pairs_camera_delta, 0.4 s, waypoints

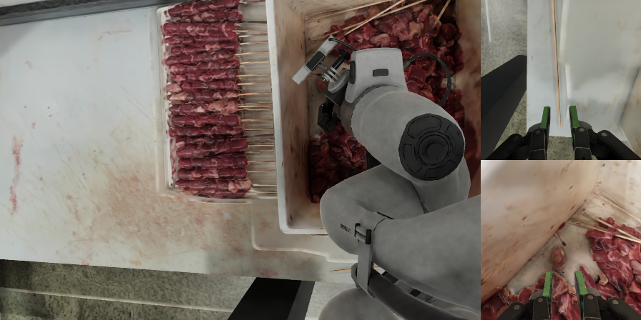R 174 -130 744, -7 -35 94, 63 -74 -22, 30. L 341 208 751, 28 -8 96, -17 -98 -3, 28. Camera 859, -28 8 -96

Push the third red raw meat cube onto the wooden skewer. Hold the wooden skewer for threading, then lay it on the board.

R: position x=-12 y=-4 z=+16 rotation rx=+1.2 ry=+0.2 rz=-0.9 grip=+1 | L: position x=-1 y=-1 z=+0 rotation rx=-0.2 ry=+0.1 rz=-0.1 grip=-1
